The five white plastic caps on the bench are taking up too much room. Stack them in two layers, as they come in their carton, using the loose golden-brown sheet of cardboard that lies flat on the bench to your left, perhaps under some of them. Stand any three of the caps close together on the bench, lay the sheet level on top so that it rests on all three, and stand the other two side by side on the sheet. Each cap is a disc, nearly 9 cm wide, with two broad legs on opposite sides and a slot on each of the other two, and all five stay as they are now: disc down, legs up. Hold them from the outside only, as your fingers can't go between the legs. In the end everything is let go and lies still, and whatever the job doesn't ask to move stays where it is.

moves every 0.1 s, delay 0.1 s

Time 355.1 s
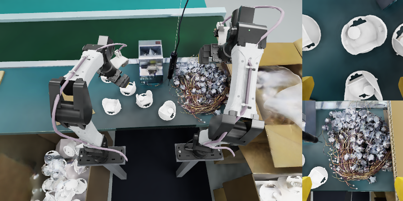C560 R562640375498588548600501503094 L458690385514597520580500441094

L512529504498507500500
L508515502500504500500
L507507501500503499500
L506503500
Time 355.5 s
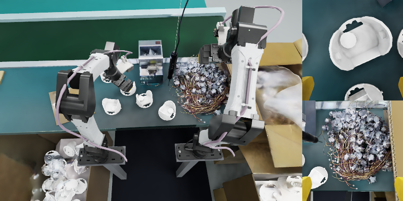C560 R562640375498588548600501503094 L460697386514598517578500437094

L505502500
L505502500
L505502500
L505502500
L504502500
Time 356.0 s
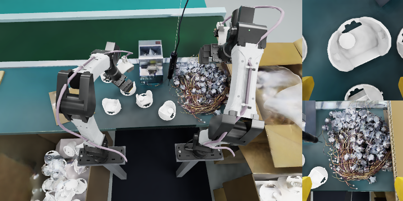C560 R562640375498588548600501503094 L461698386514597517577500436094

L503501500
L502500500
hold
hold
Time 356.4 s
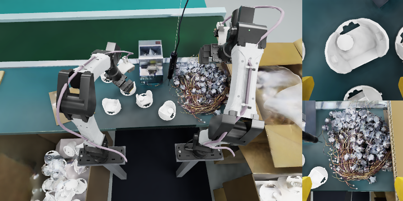C560 R562640375498588548600501503094 L461698386515597517576499435094

hold
hold
L501511499
L502522497
L503530497
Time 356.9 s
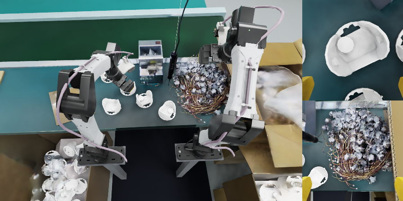C560 R562640375498588548600501503094 L462700387516597519576501435094

L504532498
L507523505
L510515509
L511507513
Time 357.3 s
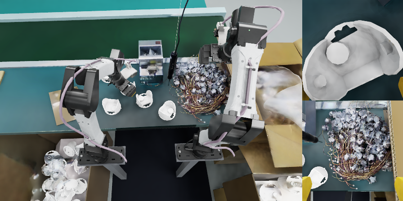C560 R562640375498588548600501503094 L464710387516598515575499434094

L512499519502497500500
L509492521504497500500
L506490519504497500500
L506491514503498500500
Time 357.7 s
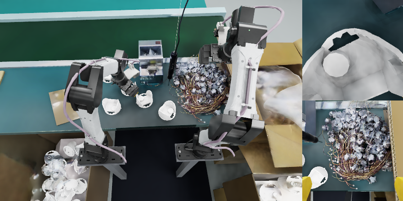C560 R562640375498588548600501503094 L467712389515598515575498434094

L503493511503498500500
L500493510502497500500
L500493509502497500500
L500493509502498500500
L500493509502498500494
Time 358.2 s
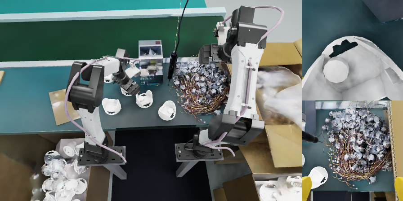C560 R562640375498588548600501503094 L468712391515598515575499434094

L499494507502498500494
L499497503501498501488
L498499501500499501488
L498499501500499501489
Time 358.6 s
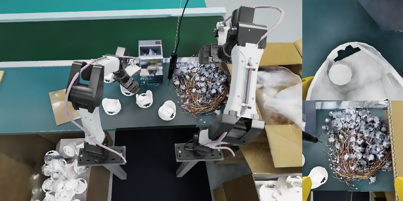C560 R562640375498588548600501503094 L468710392515597517576499435085

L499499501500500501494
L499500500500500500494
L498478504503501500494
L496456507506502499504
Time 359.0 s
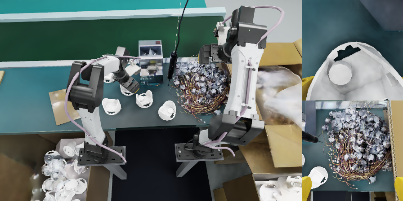C560 R562640375498588548600501503094 L468709392514598515576499435085

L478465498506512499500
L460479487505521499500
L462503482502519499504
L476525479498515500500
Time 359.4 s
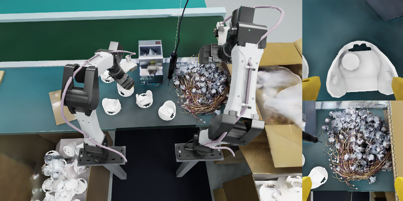C560 R562640375498588548600501503094 L457704390516597517569502428076

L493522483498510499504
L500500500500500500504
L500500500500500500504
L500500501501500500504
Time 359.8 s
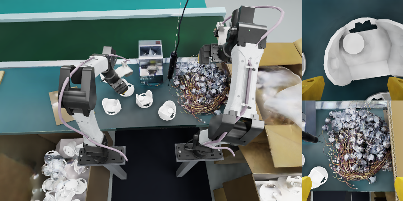C560 R562640375498588548600501503094 L456706389516597516566501425068

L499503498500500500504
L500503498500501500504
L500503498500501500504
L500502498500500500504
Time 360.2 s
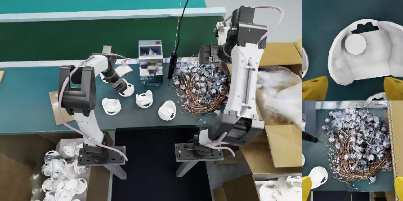C560 R562640375498588548600501503094 L456706389515598516566502425058

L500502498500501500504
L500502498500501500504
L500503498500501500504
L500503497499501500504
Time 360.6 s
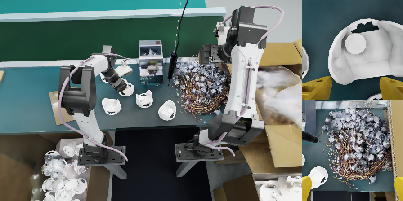C560 R562640375498588548600501503094 L456706390515597517566502425050

L500503497
L500502497
L500502498
L500501498
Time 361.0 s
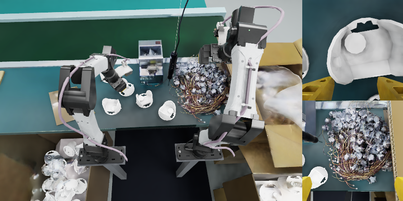C560 R562640375498588548600501503094 L456706389515597516566502425047

hold
hold
L498486501502500499500
L496471503504499499500
L501470496502493498529
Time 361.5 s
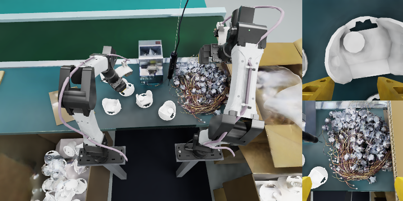C560 R562640375498588548600501503094 L456706387515598513566500425047

L508468493503488498529
L511473496504485497533
L513481495504484498519
L508489495502488498509
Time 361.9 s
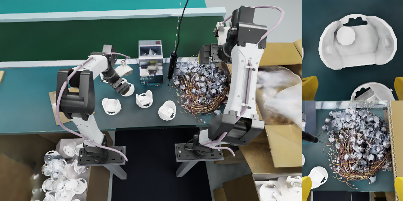C560 R562640375498588548600501503094 L459701384515598514573498432093

L503492497502491499500
L500490502503494500500
L500489503504496500500
L500488503504497500500
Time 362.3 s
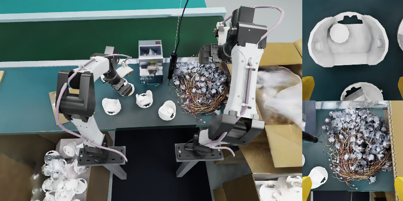C560 R562640375498588548600501503094 L459701383515598513576497436093

L500489503504498500500
L500490503504498500500
L501494502
L501498501
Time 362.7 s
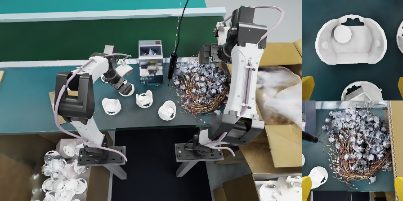C560 R562640375498588548600501503094 L459699383515597517578499437093

hold
hold
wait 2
L500509503
L501517505
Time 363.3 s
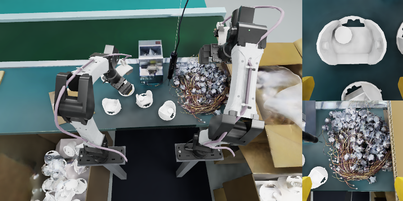C560 R562640375498588548600501503094 L459699384515597518578500437093

L502527505
L504535503497501500500
L507535504495501500500
L510528505494500501500
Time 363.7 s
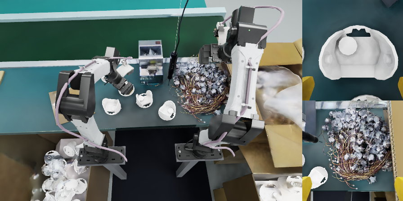C560 R562640375498588548600501503094 L461705387515596521577502437093

L512518510495500500500
L513510516
L510504518
L507502514
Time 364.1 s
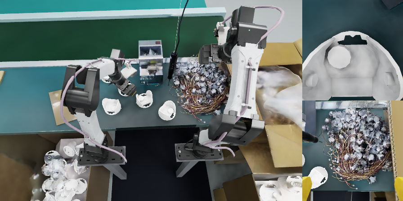C560 R562640375498588548600501503094 L465709390515597519577500436093

L504504508
L502505506
L502505505
L502505505
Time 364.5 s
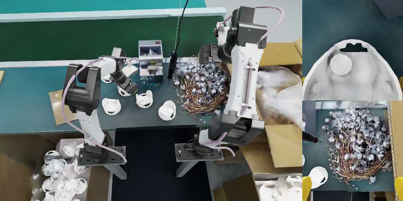C560 R562640375498588548600501503094 L465709391515597519577500437093

L501505505
L501504503499500501494
L500502501499500501494
L500500501500500500488
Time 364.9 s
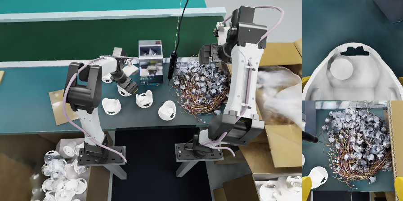C560 R562640375498588548600501503094 L465710392515597518577500437086

L500500501500500500488
L500501500500500500491
L500500500500500500493
L500500500500500500494
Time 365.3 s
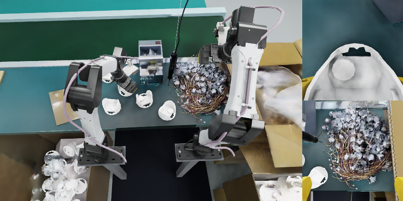C560 R562640375498588548600501503094 L465710392515597518577500437082

L500500500500500500494
L499479504503500499504
L498458508506500499500
L483467499505497499500
L468480488505495499500
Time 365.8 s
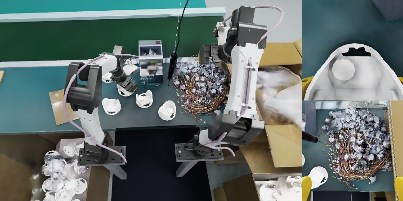C560 R562640375498588548600501503094 L464704392515597518578500438082

L469502483501496500500
L477521482
L490518490
L495510491
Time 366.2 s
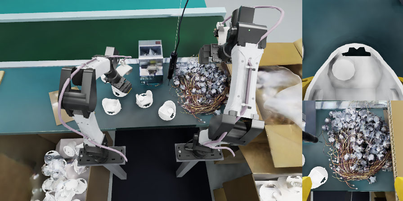C560 R562640375498588548600501503094 L458707388514597519580500440082

L495504495
L495503495
L495503495
L495503495
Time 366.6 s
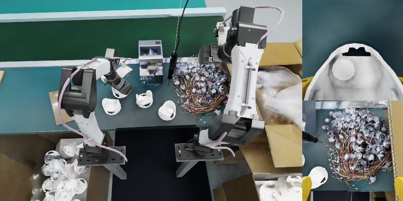C560 R562640375498588548600501503094 L458708388513597518580500440082

L497501496
L499499499
L500497500
L501496501
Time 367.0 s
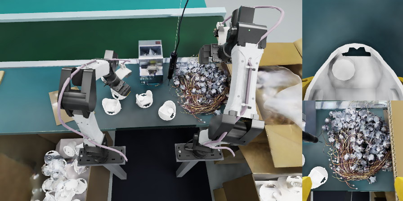C560 R562640375498588548600501503094 L457709386514598517580500440082

L501496500
L501496501
L500497501
L500498501
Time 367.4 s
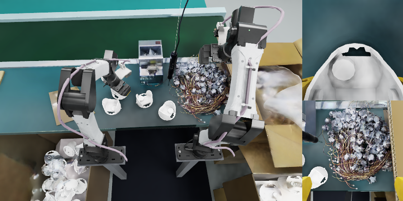C560 R562640375498588548600501503094 L457709387514597518580500440082

hold
hold
L500503500
L500506500
L500506499499500500514
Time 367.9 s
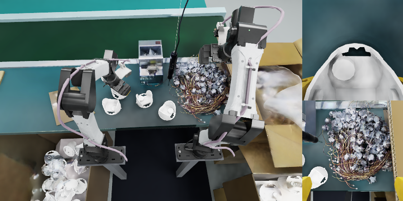C560 R562640375498588548600501503094 L457709387514597519580500440083

L500505498498500500513
L500504499498500500509
L500504499
L500504499
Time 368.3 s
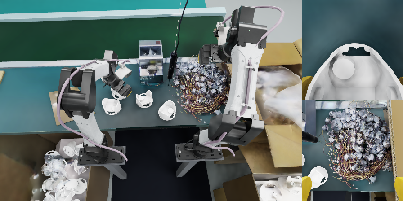C560 R562640375498588548600501503094 L456709386514597518580500440094

L500504499
L497486501502500500500
L494467503505500500500
L492443500506500500500
L491423501507500500500
L484436520506486499500
L477458536504472499500
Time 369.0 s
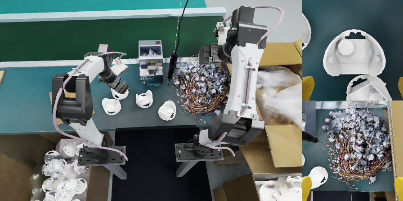C560 R562640375498588548600501503094 L453691385514597521581501442094

L471485543500458499500
L467503543496450499500
L469522538494452500500
L472532534495457501500
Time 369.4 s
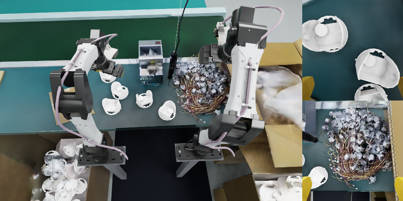C560 R562640375498588548600501503094 L445688399507597525598498479094

L481533524496470502500
L487528517498481502500
L492515511500489502500
L494507507501494502500
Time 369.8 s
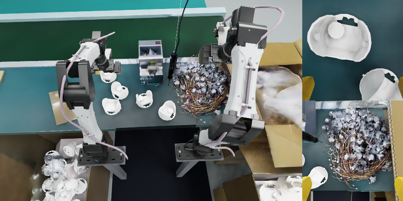C560 R562640375498588548600501503094 L441697404502597523600497502094

L494505504500496503500
L495505503499497503500
L495505502499497503500
L495506502499497503500
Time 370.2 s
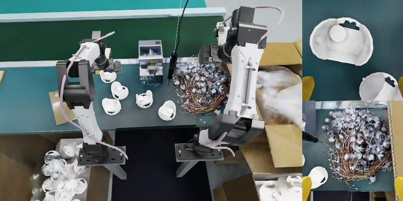C560 R562640375498588548600501503094 L441697405501597524600498503094

L496505502499498502500
L497503502
L499501502
L499498503
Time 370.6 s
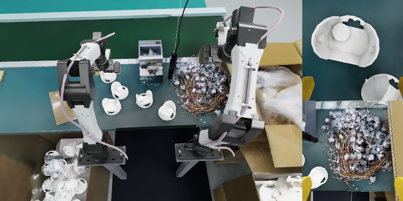C560 R562640375498588548600501503094 L440698404499598522600500505094

L500498503
L500498502
hold
hold
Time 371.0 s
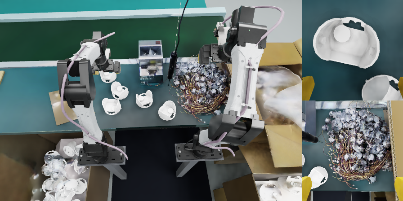C560 R562640375498588548600501503094 L439698405499597523600500506094

hold
L496500501
L492501502
L493512502
L497522502
L501531501
L502539495496502500500
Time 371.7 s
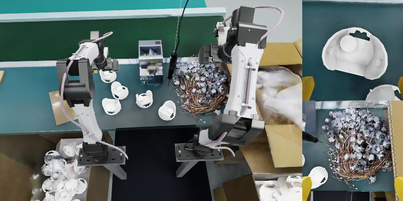C560 R562640375498588548600501503094 L437701410498596527600500507094

L502535498495502500500
L501527502495502500500
L501516509496502500500
L501505516
